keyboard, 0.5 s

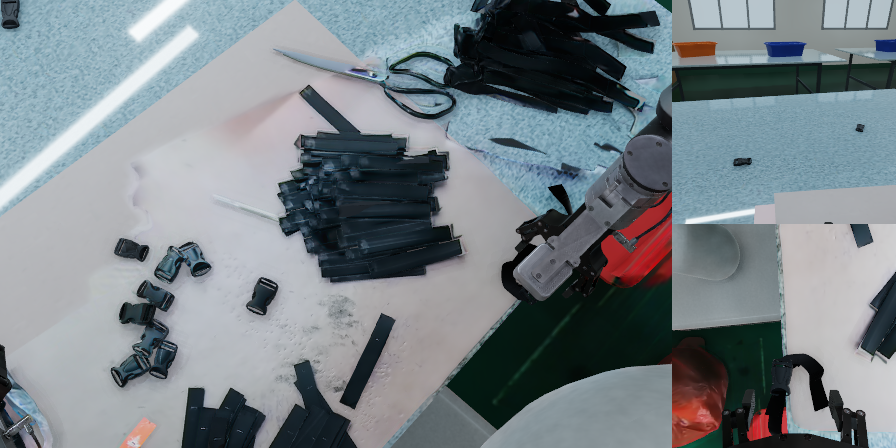R 256 908 250, -24 95 -20, -68 -2 73, 69. L -411 837 119, -59 29 76, 79 -2 61, 69. Camera 985, 0 95 31, 100 0 0

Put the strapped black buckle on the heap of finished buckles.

R> d9 f3 s5 q1 l1
